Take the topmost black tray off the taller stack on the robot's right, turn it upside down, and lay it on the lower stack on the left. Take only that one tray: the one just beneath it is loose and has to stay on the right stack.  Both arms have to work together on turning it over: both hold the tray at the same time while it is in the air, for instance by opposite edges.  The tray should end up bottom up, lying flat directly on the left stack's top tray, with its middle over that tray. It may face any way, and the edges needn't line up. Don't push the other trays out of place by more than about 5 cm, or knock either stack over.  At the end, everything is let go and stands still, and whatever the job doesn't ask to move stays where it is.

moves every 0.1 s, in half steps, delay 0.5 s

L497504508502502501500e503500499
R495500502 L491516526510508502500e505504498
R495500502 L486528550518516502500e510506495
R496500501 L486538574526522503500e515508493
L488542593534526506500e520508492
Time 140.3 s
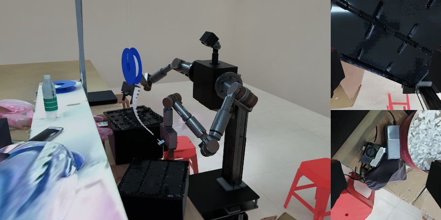C520 R425689809471595491417480552072e463673869 L505692597502600501467500594072e558668576

L494540606538526505500e520508490
L501536611541522504500e520508490
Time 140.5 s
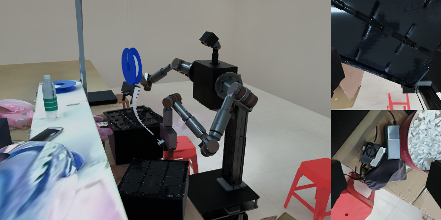C520 R425689809471595491417480552072e463673869 L504693599501600503469497595072e558669576

L503528610541518504500e522508491
L506520602541514504500e520506490
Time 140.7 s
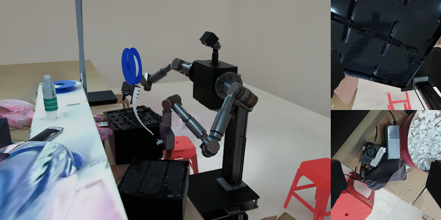C520 R425689809471595491417480552072e463673869 L502696607500599512477488597072e559669576

L506514589537508503500e520506492
L507508570531504503500e517506493
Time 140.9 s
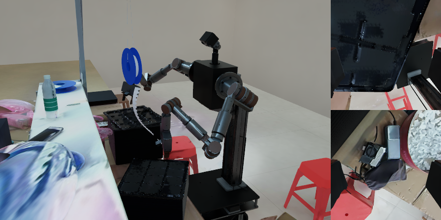C520 R425689809471595491417480552072e463673869 L501700619499596527488473596072e561670575

L503504550523502502500e512504496
L499502525513500500500e505502498
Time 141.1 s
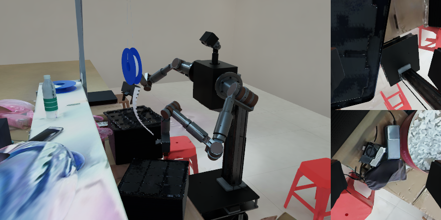C520 R425689810471595491417480552072e463673869 L501704633500591542497458590072e564671573

L498502506e503502499
hold
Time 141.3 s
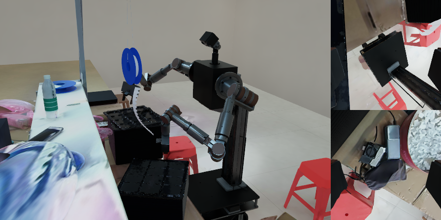C520 R425689810471595492417480552072e463673869 L501705644501583556502444583072e566672572

hold
hold
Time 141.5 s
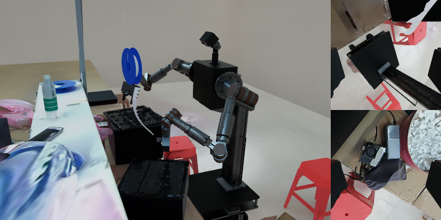C520 R425689810471595492417480552072e463673869 L502705652501576565504435576072e568672572

hold
hold
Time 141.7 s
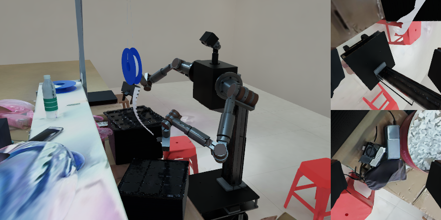C520 R425689810471595492417480552072e463673869 L502706654502573568505432573072e568672572

hold
L499498508504500499500e499500502
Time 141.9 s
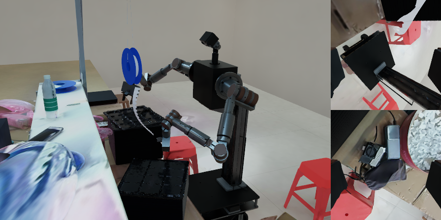C520 R425689810471595492417480552072e463673869 L502706654502573568504432573072e568672572

L497494533512500502500e501504503
L493490561524500504500e501508504
L492486580533498503500e502512507
L487482589537494503500e503516510
L483476594544490503500e504518512
L477476587544484503500e507520511
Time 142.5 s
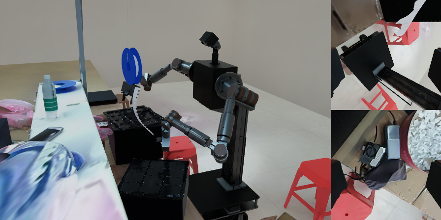C520 R425689810471595492417480552072e463673869 L501705656501571570504430571072e568672572

L472480573539480499500e506518513
L467484556535478498500e504518512
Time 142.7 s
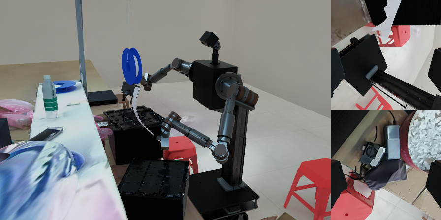C520 R425689810471595492417480552072e463673869 L500704663499563577505423563072e569673572

L465492543529476498500e505516510
L468500529521478495500e505514510
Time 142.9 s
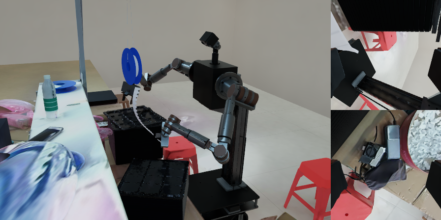C520 R425689810471595492417480552072e463673869 L498701674495550587505414550072e569675573

L477504517515484495500e504512508
L486504510508490496500e502506505
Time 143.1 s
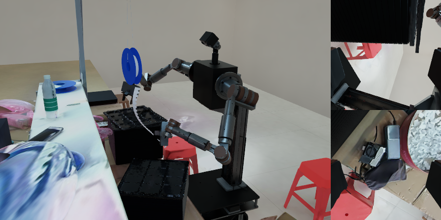C520 R425689810471595492417480552072e463673869 L495698683488535593503406535072e570677574

L497502503e499502502
hold
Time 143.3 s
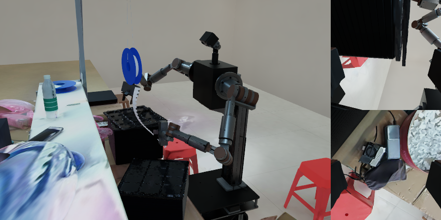C520 R425689810471595492417480552072e463673869 L491696689480523595500403523072e570679576

hold
hold
